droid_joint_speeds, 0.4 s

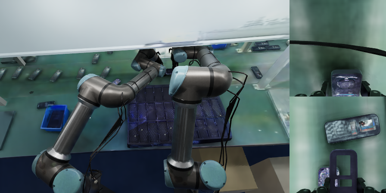R joints 83 -49 75 -116 -90 -95, 742 -270 53, 0 -1 -100, -100 3 0, 46. L joints 55 -24 45 -128 -115 53, 769 -206 5, -2 -51 -86, 100 -3 0, 56. Camera -120 -21 1028, 55 -2 -83, -6 -100 -2

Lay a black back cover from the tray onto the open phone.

[0.06, 0.11, -0.15, 0.03, -0.06, 0.06, 0.93, 0.07, 0.00, 0.14, -0.28, -0.23, -0.01, 0.37]
